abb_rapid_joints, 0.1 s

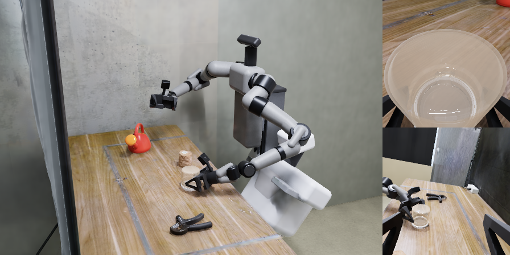R joints -5 72 -17 -129 53 -20 -48, 405 -74 291, 17 98 6, 97 -18 19, 89. L joints 41 61 23 -120 39 -4 -41, 393 257 40, 65 -68 -33, -73 -69 -1, 79. Camera 942 1686 845, -34 -88 -34, -93 36 0
T_ROB_R: MoveAbsJ [-5.0,71.5,-17.0,-128.6,52.6,-20.1,-48.3], vmax, fine, tool0;
T_ROB_R: g_MoveTo 88.6;
T_ROB_L: MoveAbsJ [40.7,61.0,23.2,-120.2,38.6,-4.5,-40.9], vmax, fine, tool0;
T_ROB_L: g_MoveTo 78.9;

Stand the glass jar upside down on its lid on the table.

T_ROB_R: g_MoveTo 90.0;
T_ROB_L: g_MoveTo 38.8;
